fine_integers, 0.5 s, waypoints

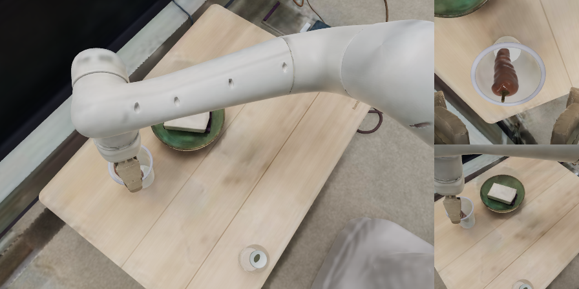R 745 172 155, 9 15 -98, -85 53 1, 135. Camera 458 231 819, 19 -29 -94, -83 -56 0
74526,17195,15460,-14540,26071,1375,13513

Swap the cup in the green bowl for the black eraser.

74536,17024,14156,-14539,26083,1363,13748
